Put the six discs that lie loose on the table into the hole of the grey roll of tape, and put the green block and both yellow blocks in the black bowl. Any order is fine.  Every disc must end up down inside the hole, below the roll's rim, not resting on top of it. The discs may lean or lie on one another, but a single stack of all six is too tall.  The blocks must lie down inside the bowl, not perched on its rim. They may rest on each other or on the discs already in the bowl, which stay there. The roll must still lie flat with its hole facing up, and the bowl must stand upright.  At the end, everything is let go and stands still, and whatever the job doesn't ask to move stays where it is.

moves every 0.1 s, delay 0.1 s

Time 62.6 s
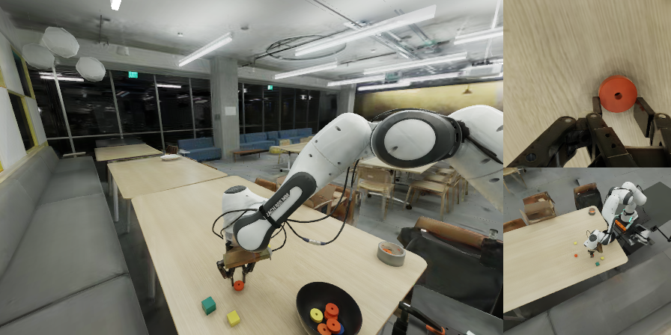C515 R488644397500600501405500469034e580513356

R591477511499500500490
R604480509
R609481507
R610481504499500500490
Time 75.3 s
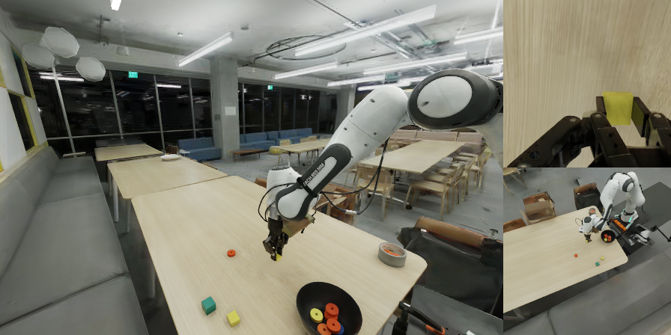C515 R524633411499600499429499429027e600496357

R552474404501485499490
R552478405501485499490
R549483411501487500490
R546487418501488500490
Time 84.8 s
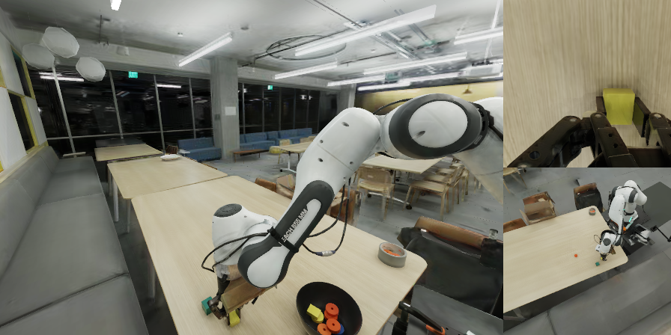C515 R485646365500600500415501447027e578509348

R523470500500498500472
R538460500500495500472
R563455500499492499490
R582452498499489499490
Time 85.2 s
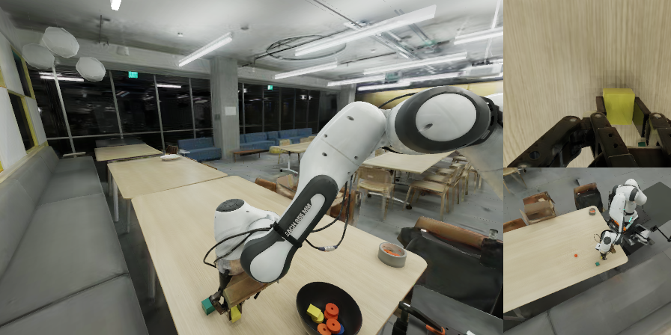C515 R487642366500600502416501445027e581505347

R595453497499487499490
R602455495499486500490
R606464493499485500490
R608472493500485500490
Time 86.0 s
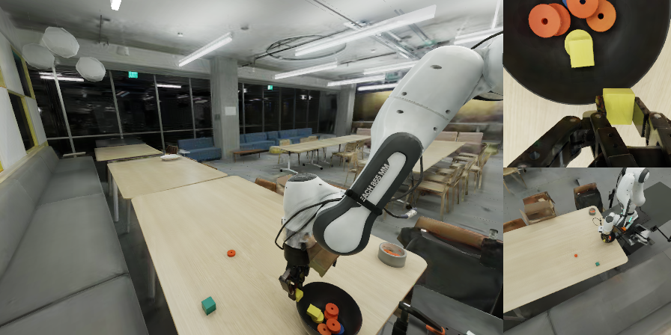C515 R533627367500600499432499427027e609481336

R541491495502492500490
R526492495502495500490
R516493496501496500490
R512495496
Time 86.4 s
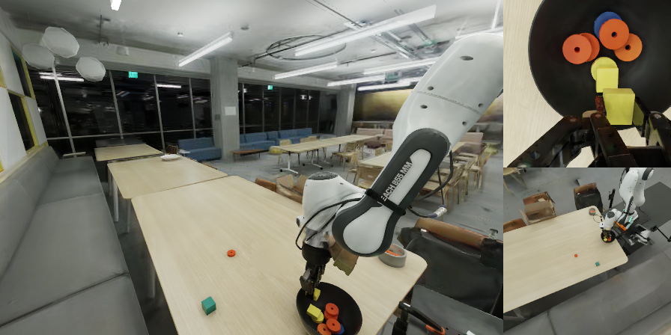C515 R542626367500600500437500422027e615478330

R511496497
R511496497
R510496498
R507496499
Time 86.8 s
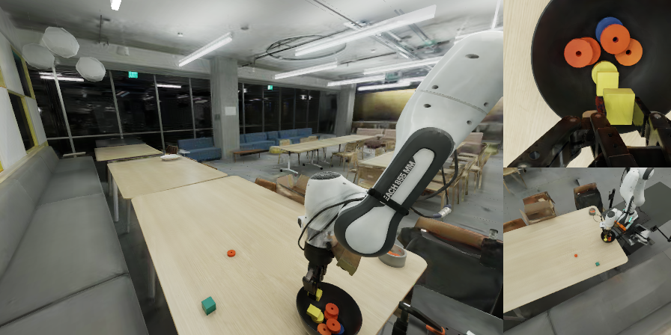C515 R544626366500600499438500421027e616477329

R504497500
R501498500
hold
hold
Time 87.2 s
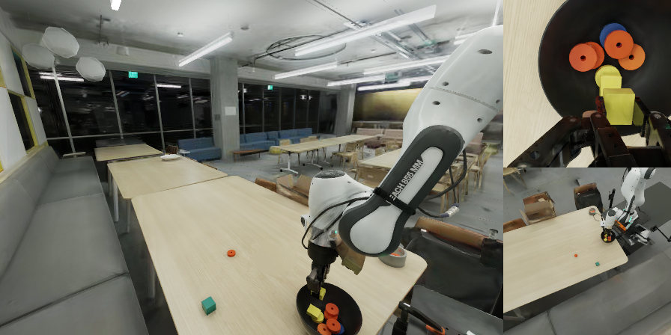C515 R546624366500600500439500421027e617476327

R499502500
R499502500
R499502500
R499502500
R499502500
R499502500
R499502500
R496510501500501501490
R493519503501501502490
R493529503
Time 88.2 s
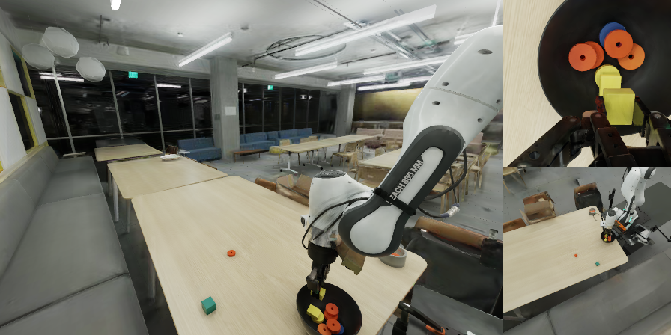C515 R545625366499600501439500421027e617477328

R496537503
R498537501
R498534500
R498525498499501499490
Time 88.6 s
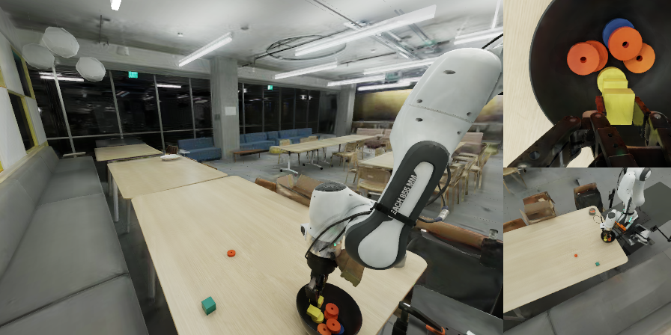C515 R545634366498600501439500421027e613479335

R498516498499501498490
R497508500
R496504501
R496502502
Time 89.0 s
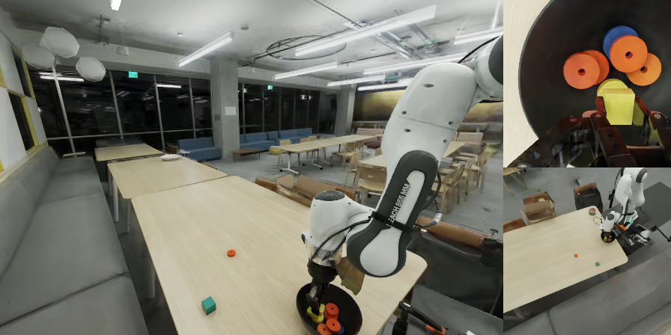C515 R546639365499600499439499421027e610482340

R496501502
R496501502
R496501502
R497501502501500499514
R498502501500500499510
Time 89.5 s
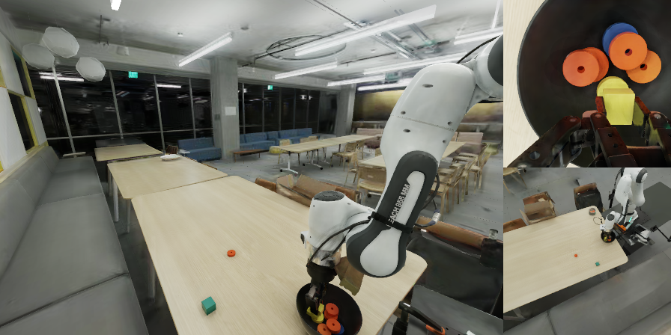C515 R546638366499600500439500421027e609482340

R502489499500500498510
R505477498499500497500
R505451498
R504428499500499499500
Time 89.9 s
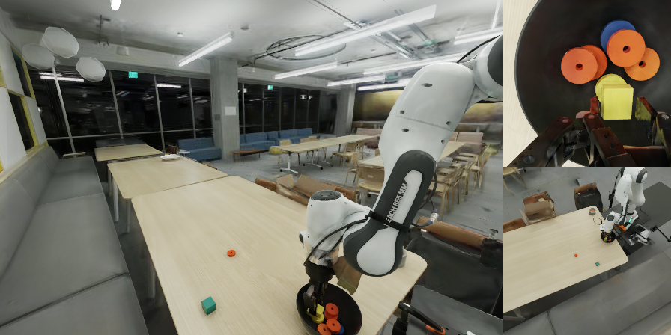C515 R545637365500600499438500422038e610481338

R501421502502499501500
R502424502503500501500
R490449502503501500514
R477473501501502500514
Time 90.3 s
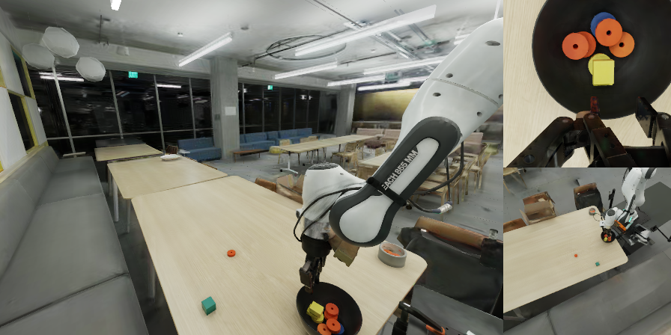C515 R541618367500600500437500423039e618476326

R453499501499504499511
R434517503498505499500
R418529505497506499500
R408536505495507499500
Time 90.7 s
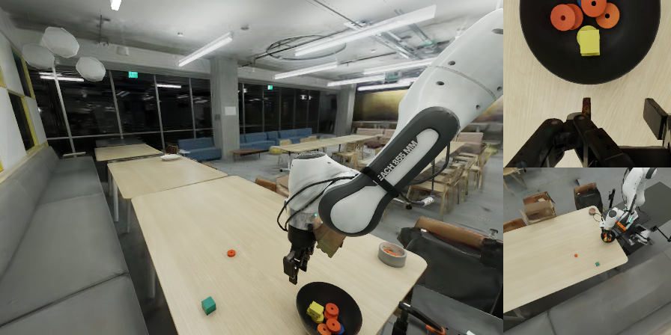C515 R529613368499600504434503425052e615477327

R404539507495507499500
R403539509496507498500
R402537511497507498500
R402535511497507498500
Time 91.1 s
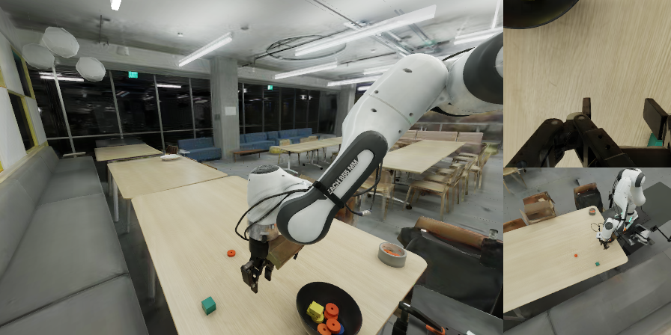C515 R502623370498600503429501429052e598490344

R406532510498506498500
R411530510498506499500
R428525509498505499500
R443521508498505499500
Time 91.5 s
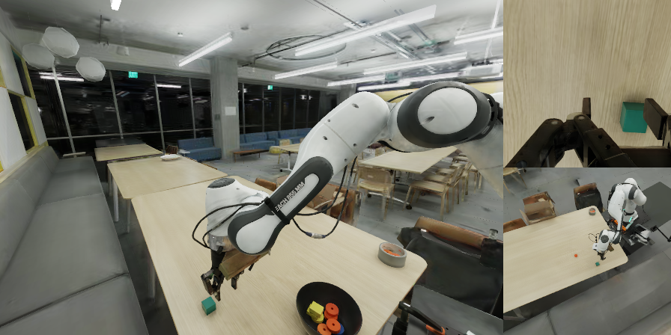C515 R477632372500600502425501434052e581507350

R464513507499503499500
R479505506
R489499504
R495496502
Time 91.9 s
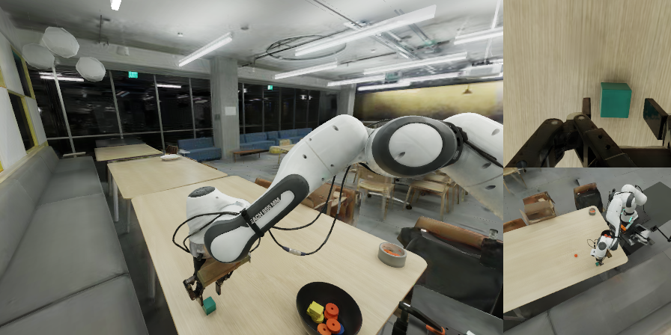C515 R467637374500600501423501436052e573519351

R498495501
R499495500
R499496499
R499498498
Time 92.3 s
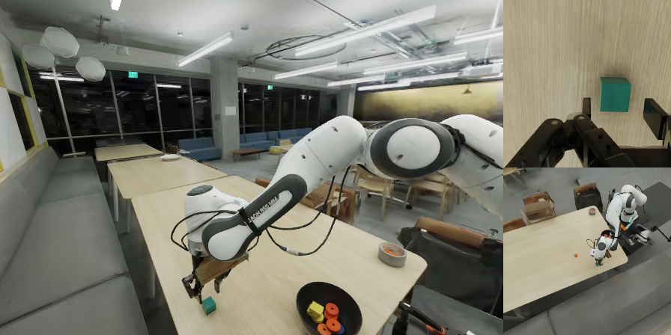C515 R466636375500600502423501437052e572520351

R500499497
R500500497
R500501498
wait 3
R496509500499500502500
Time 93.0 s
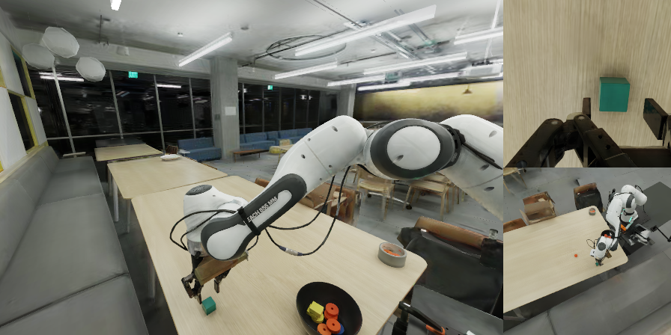C515 R466636374501600501423501437052e572520351

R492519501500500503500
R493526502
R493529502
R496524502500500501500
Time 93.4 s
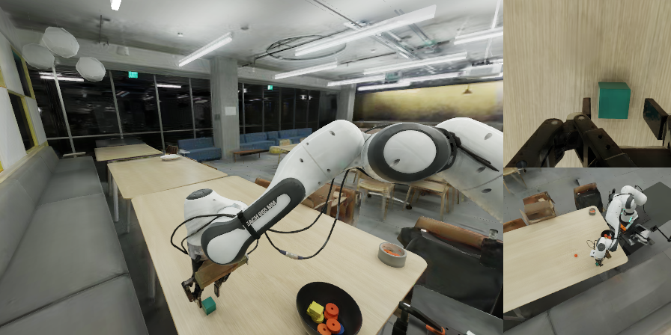C515 R466640373501600500422500437052e571522351

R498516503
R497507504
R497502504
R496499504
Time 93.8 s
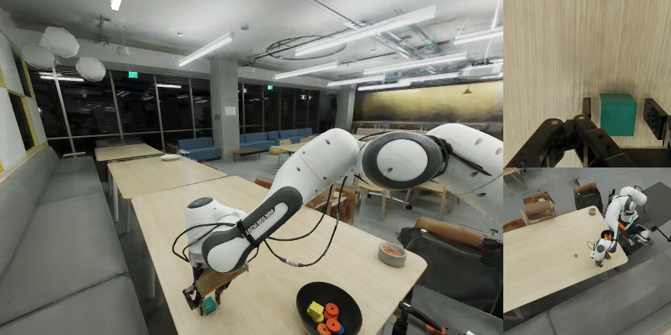C515 R466646373501600498422500437052e570526352

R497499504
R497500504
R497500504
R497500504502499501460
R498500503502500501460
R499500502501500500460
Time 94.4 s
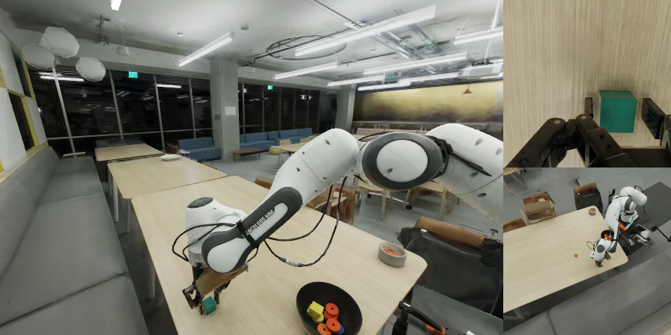C515 R465645374501600499422500437044e570526352

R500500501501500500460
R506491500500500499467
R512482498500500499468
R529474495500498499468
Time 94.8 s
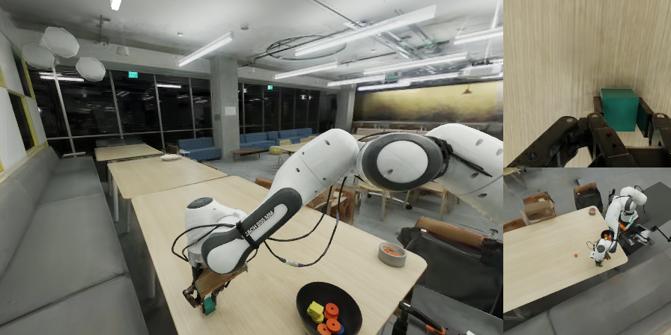C515 R465645374500600500422500437032e570525351

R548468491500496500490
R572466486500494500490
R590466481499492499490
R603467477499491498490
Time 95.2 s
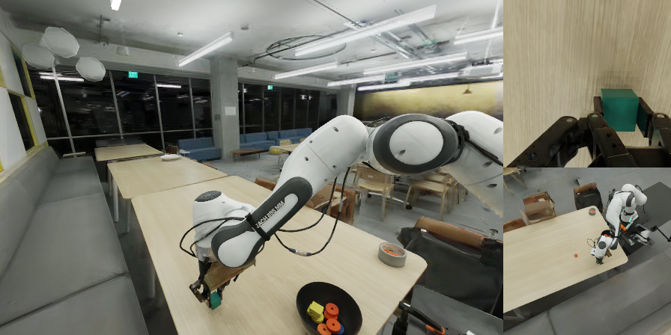C515 R472639374499600501425500434032e575516351

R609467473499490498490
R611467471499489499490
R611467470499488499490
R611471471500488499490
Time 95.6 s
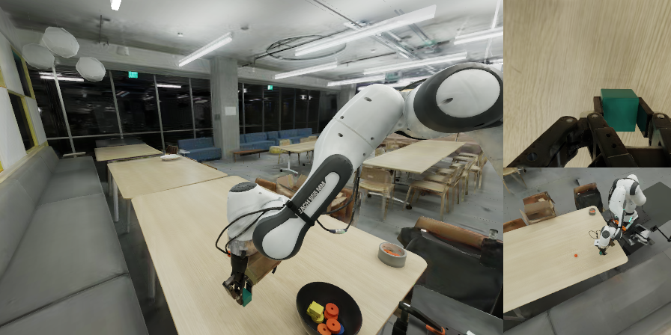C515 R496632369499600500432500427032e590497348

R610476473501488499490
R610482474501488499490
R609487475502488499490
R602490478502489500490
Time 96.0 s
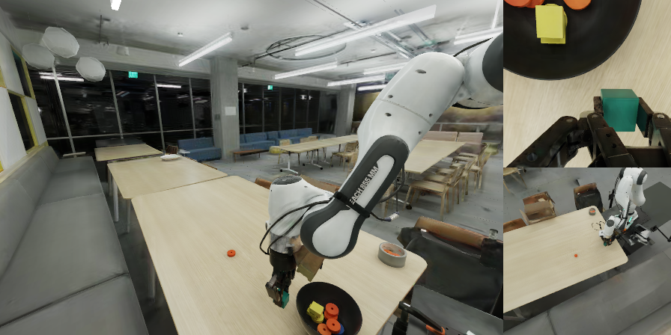C515 R523627362499600498442498419032e606483338

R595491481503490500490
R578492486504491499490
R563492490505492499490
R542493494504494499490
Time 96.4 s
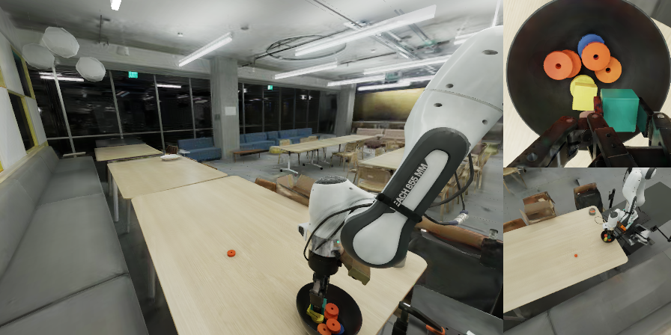C515 R546626357499600497450497414032e617476325

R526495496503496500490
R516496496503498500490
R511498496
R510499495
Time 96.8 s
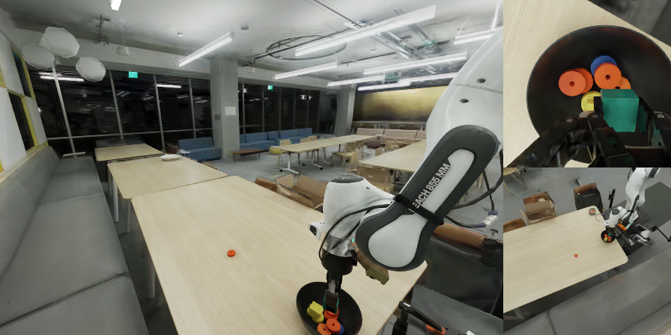C515 R552625357499600499453499412032e621475319

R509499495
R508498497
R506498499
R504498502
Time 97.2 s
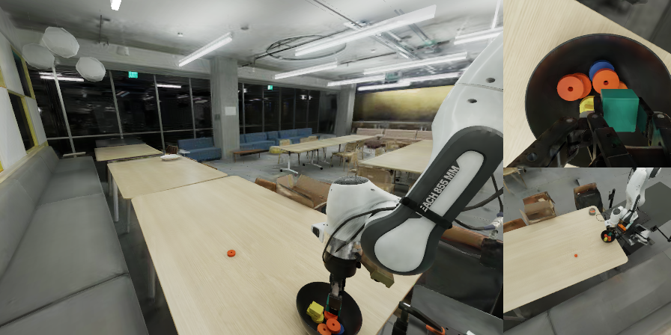C515 R554625355500600500454500411032e622474318

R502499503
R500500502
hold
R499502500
